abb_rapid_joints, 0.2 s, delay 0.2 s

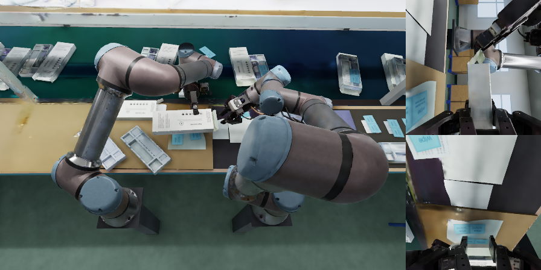R joints 73 -99 134 -109 -57 -117, 356 -120 131, -6 61 -79, -99 -10 0, 38. L joints 57 -36 67 -31 -133 -89, 380 0 122, -99 -17 0, 0 1 100, 30. Camera -175 -5 930, 49 -3 -87, -1 -100 2
T_ROB_R: MoveAbsJ [73.2,-99.1,134.2,-108.7,-56.6,-117.0], vmax, fine, tool0;
T_ROB_R: g_MoveTo 38.0;
T_ROB_L: MoveAbsJ [57.1,-36.0,67.0,-30.6,-133.3,-88.5], vmax, fine, tool0;
T_ROB_L: g_MoveTo 30.5;

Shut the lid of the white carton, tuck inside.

T_ROB_R: MoveAbsJ [71.6,-95.9,136.2,-108.8,-50.4,-121.4], vmax, fine, tool0;
T_ROB_R: g_MoveTo 37.7;
T_ROB_L: g_MoveTo 0.0;
